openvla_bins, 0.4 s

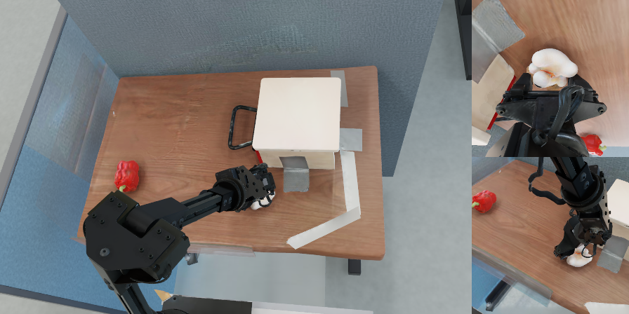R 27 60 815, -1 12 99, -53 84 -11, 50. Camera 770, -21 -43 -88

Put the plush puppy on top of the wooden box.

128 128 128 127 128 127 39
